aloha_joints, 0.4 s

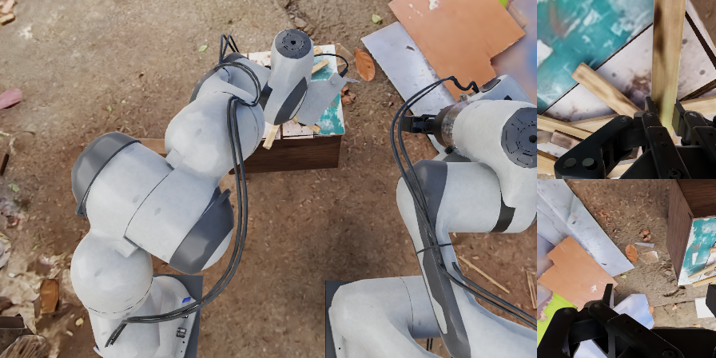R joints 6 -66 -15 -160 -16 124 1, 345 -320 639, 48 -1 -88, 1 100 0, 88. L joints -66 17 34 -124 -11 144 -81, 497 -48 377, 11 -1 -99, -81 58 -9, 19. Camera -37 -22 1402, 32 2 -95, 4 -100 -1
[-1.159, 0.296, 0.600, -2.170, -0.185, 2.516, -1.420, 0.21, 0.110, -1.145, -0.266, -2.791, -0.275, 2.166, 0.021, 1.00]

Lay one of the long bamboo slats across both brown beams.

[-1.191, 0.152, 0.644, -2.130, -0.049, 2.358, -1.464, 0.00, 0.110, -1.145, -0.266, -2.791, -0.275, 2.166, 0.021, 1.00]
